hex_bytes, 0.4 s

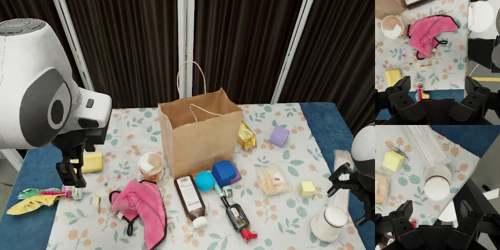R 388 669 303, -20 98 -10, 52 2 -85, 75. L -224 529 334, 0 100 -3, 1 -3 -100, 85. Camera 818, 0 76 65, 100 0 0

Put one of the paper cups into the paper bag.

8187FC8687F47F980B1E2800800800800800800003
